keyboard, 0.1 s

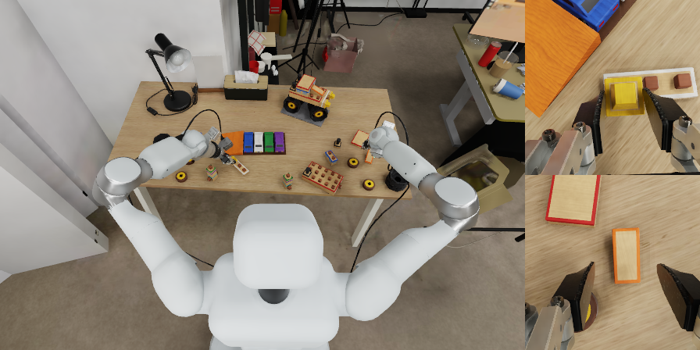R 484 1092 842, 21 87 45, 91 0 -42, 54. L -144 1125 819, 38 86 34, 66 1 -75, 31. Camera 1177, 0 84 55, 100 1 0

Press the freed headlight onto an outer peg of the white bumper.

L> d3 w1 x12
